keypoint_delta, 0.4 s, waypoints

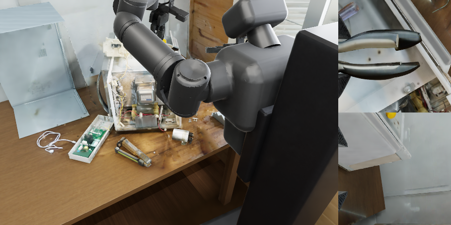R 207 572 1180, -56 36 75, 83 18 53, 60. L -63 526 1137, -15 98 9, -49 1 -87, 49. Camera 870, 0 63 77, 100 0 0

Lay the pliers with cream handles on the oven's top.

R500500500497499498504500503 L463539519521499527475500459
